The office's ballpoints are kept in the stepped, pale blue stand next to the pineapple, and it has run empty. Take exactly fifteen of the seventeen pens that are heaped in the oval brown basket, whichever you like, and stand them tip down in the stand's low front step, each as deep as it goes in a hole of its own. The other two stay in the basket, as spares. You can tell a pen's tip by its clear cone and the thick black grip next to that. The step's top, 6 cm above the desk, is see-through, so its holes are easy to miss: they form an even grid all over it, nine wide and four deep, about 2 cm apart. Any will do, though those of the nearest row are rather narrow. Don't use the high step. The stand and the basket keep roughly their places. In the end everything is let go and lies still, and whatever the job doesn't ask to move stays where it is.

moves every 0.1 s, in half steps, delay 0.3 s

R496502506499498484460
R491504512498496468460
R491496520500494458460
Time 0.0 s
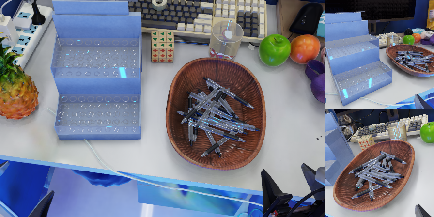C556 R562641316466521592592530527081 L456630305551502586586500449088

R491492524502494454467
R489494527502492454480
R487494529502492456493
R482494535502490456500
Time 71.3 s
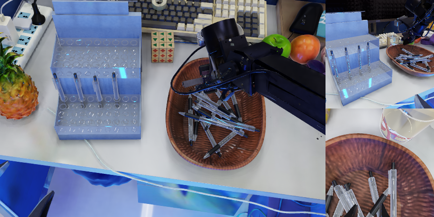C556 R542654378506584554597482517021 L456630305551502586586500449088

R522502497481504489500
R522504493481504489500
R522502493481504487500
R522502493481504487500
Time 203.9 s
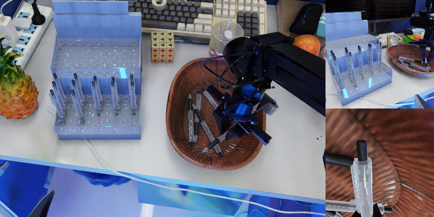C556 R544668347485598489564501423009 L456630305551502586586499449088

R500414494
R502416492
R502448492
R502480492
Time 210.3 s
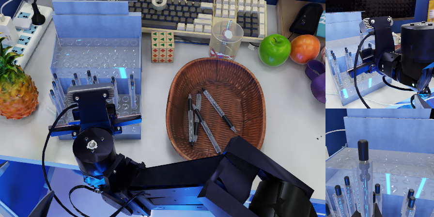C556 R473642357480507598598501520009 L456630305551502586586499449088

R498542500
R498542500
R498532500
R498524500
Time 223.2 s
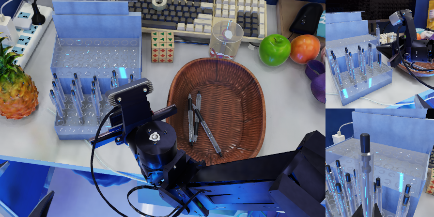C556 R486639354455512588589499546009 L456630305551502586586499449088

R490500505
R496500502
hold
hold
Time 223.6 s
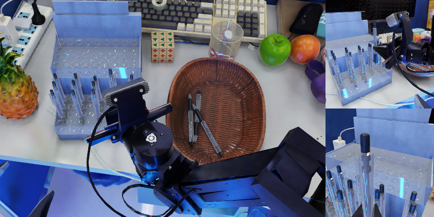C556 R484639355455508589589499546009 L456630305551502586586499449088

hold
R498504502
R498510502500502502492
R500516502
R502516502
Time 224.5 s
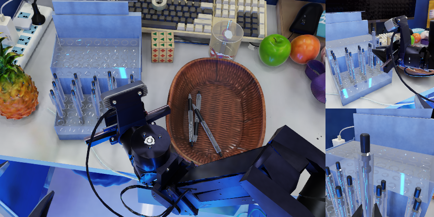C556 R483642356455507589589499545009 L456630305551502586586499449088

R502544502
R502540500
R502534500
R502526502
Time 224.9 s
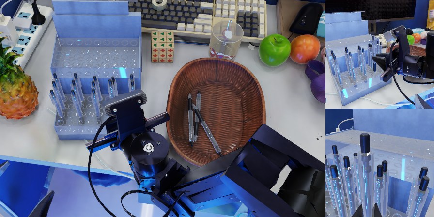C556 R483650356455508589589499545009 L456630305551502586586499449088

R500516502
R502508502
R502502500500500502514
R502502500500500502513
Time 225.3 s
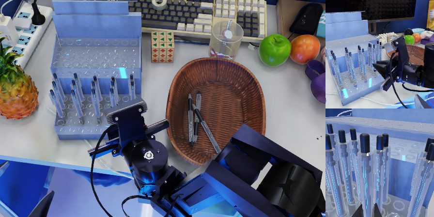C556 R483655356455508589589499545009 L456630305551502586586499449088

R502504500500500500509
hold
R502504500
hold
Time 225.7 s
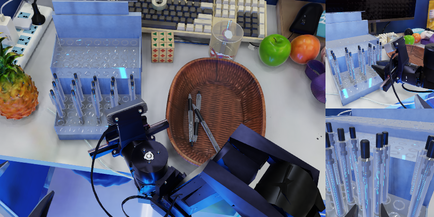C556 R483655356455507589589499545020 L456630305551502586586499449088

R504494492496500502500
R509486486494500504500
R509480486483500515500
R509482486475500525500
R511488487467502528500
R513490489464502530500
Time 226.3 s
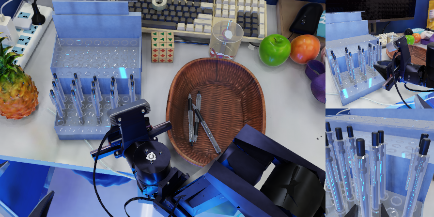C556 R485653355455510589590504544020 L456630305551502586586499449088

R518492491464504530500
R522494491465506528500
R526494493465508528500
R528492493465508528500
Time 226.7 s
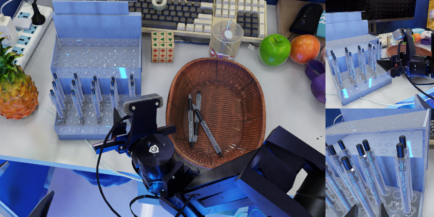C556 R488651353454519587587529539020 L456630305551502586586499449088

R536494496465508528500
R540496496465510528500
R542500498465510526500
R542502500465512526500
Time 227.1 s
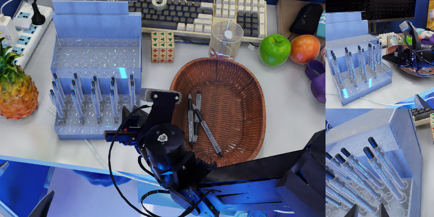C556 R493649352454529584581552527020 L456630305551502586586499449088

R542504502465512526500
R542506502463514526500
R540508502463514524500
R540508502465514524500
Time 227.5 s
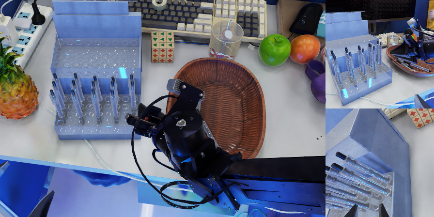C556 R501648352455538580572569507020 L456630305551502586586499449088

R536504504467516524500
R534504504467518524500
R530506504465518524500
R530506504465520522500
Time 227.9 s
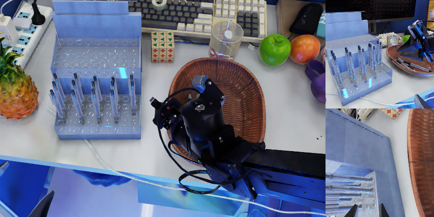C556 R509649353456549575559579484020 L456630305551502586586499449088

R528506501467520522500
R528506501467520522500
R526506501467522520500
R524504501467524520500
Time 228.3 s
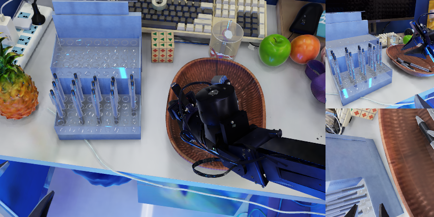C556 R515651354457558570544581460020 L456630305551502586586499449088

R524506501467524518500
R524506501467524518500
R522508499467526518500
R520512497465526516500
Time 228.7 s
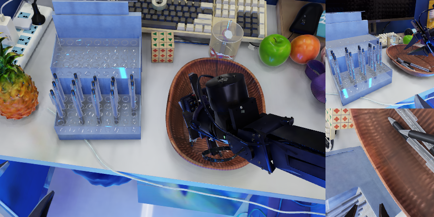C556 R520652355459566563526575439020 L456630305551502586586499449088

R520514497465528516500
R520512497465528514500
R518512497467528514500
R516512495467528514500
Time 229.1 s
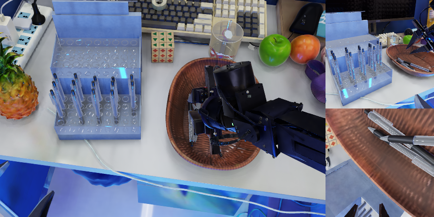C556 R524653356461573557506563423020 L456630305551502586586499449088

R516512495467530512500
R516510495465532512500
R516510495467532510500
R516512493467532510500
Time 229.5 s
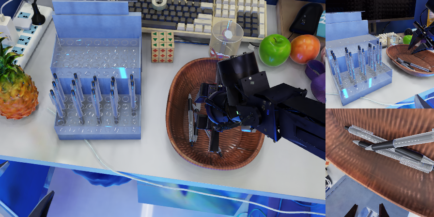C556 R527654356464579549486547413020 L456630305551502586586499449088

R514510491468532508500
R514510491468534508500
R514510491468534508500
R514510491468536506500
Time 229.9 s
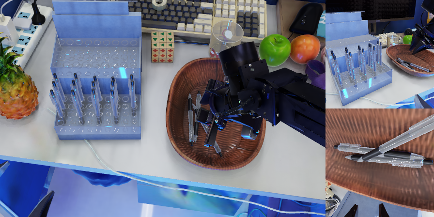C556 R529655357467585541465529411020 L456630305551502586586499449088

R512508491468536504500
R512508491468536504500
R515510489468536502500
R515510489468536502500
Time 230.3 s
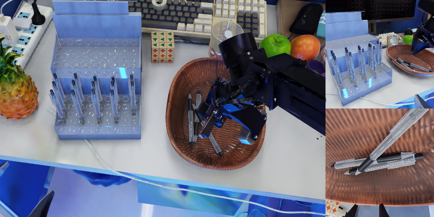C556 R531656357471590532445512417020 L456630305551502586586499449088

R513508489470538502500
R511506487470538500500
R511506487470538500500
R513508485470538498500
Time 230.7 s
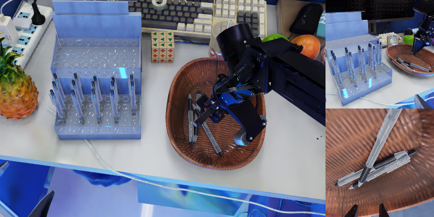C556 R533657357475594523428497431020 L456630305551502586586499449088

R515508485474532497500
R515508487478526497500
R513504489486516497500
R509502488492506498500
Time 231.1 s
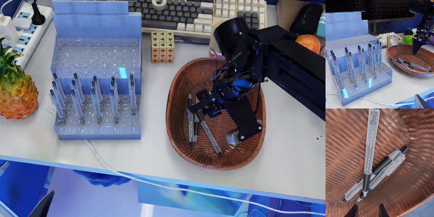C556 R534658357478597514414488450020 L456630305551502586586499449088

R505500488494502498500
R504500490
R504500490
R504500490
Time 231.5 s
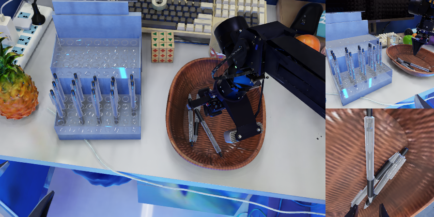C556 R535659357479597512411486456020 L456630305551502586586499449088

R502502492
R502500496
hold
hold
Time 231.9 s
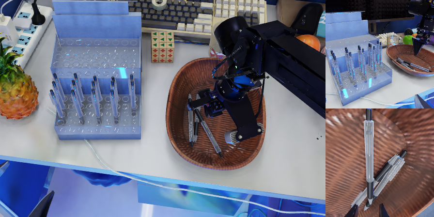C556 R535659356480597510411486456020 L456630305551502586586499449088

hold
hold
R504514492
R509526486
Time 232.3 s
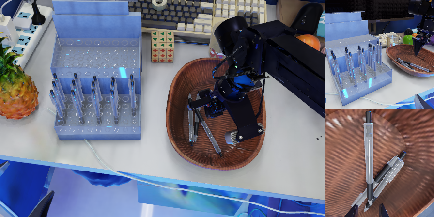C556 R535659355480598509411486457020 L456630305551502586586499449088

R507540488
R500544498
R496542506
R492538508
R492532506
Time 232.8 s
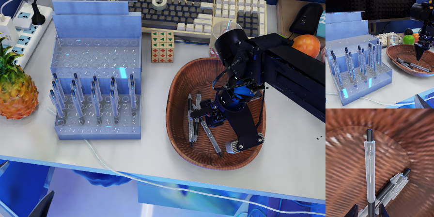C556 R536666353481598508411486457020 L456630305551502586586499449088

R492526504
R494518502
R494516502
R496510500
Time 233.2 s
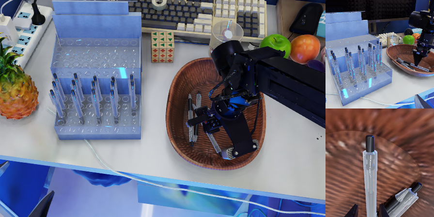C556 R535672354480598509411486457020 L456630305551502586586499449088

R496508500
R498502500
hold
R498502498500500502480
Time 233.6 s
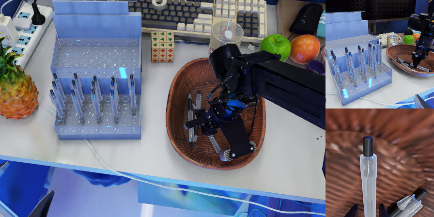C556 R535674354480598509411486457020 L456630305551502586586499449088

R498502498500500502480
R498500498500500500492
R498500498500500500492
R498500498500500500492
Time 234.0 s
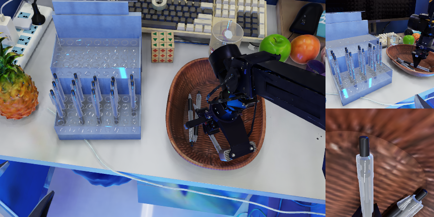C556 R535674354480598510411486457009 L456630305551502586586499449088

R498492498
R498484498
R500470498
R502456500
R500438504504496502492
R500430502504494502492
R500418500512484503492
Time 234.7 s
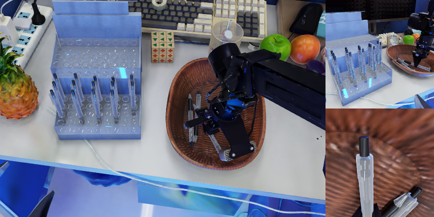C556 R535670354480598509411486457009 L456630305551502586586499449088

R502412500516472503492
R500412502520466501492
R500418500522466501492
R502448500514478501492
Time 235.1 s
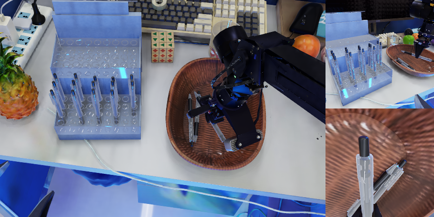C556 R534657354478597513415488449009 L456630305551502586586499449088

R502476502506488500492
R502492500
R502494502
R500494502
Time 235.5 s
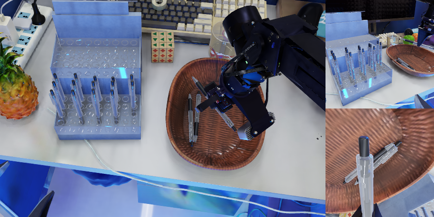C556 R534648354475595518423493436009 L456630305551502586586499449088

R500492502
R500494502
hold
hold
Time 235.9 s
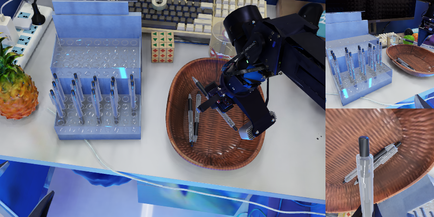C556 R534647354475595518424493436009 L456630305551502586586499449088

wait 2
R494498500510488499492
R490498501520476497492
R484496503528468495492
R482494505532466494492
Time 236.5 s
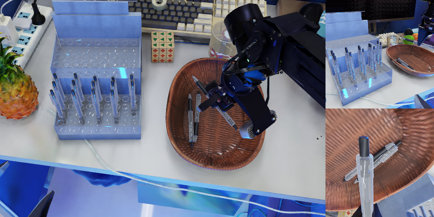C556 R534647354475595519425494434009 L456630305551502586586499449088

R480492505532464492492
R480492507533466490492
R478490507533466488492
R474490507533468488492
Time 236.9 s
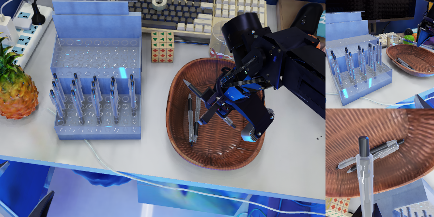C556 R531647354472591529442507419009 L456630305551502586586499449088

R470488504535468488492
R470488504535468488492
R468486504535470486492
R468486504535472484492
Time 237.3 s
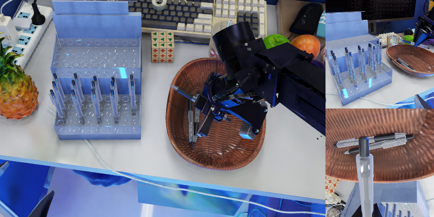C556 R526646353470587539461526412009 L456630305551502586586499449088

R468486504535472484492
R470484504535472484492
R472484507535472482492
R472484507535474482492
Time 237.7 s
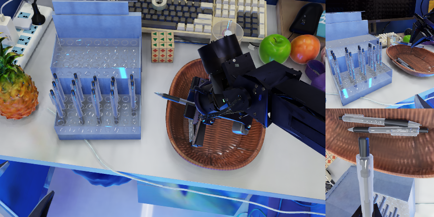C556 R519645352468581549482545413009 L456630305551502586586499449088

R474484505535476480492
R476484505537476480492
R476484507537476478492
R478484509537476478492
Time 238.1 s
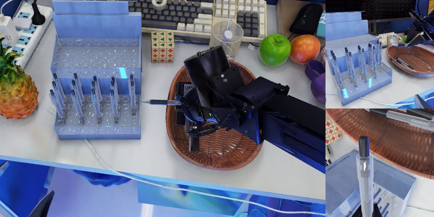C556 R513643352467574558507564423009 L456630305551502586586499449088

R478484507537478478492
R480484507537480478492
R480482507537480476492
R482482507537482476492
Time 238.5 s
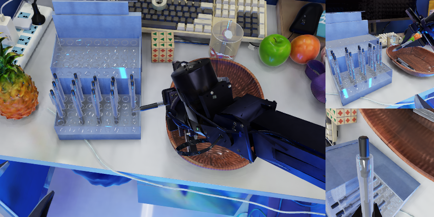C556 R509643352466566567528575440009 L456630305551502586586499449088

R484484507537482474492
R484484509537482474492
R484486509535484474492
R484490507535486472492
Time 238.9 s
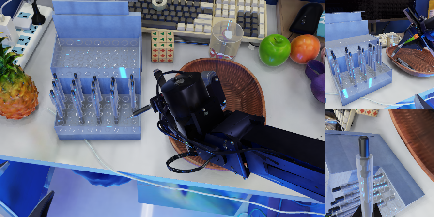C556 R505641351466558574545579458009 L456630305551502586586499449088

R486490507535486472492
R488490507535488472492
R488488507537488472492
R488488507538490470492
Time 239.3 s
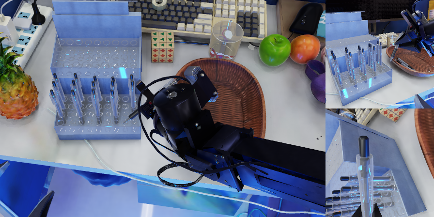C556 R502640352466548581564575483009 L456630305551502586586499449088

R488488507536490470492
R490488507536492470492
R490488507536494470492
R492488508536494470492
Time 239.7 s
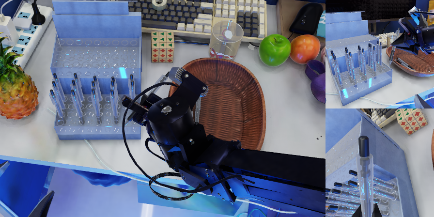C556 R499640353466539586577564502009 L456630305551502586586499449088

R492488506536494470492
R494488506534496468492
R492488506534498468492
R494488506534498468492
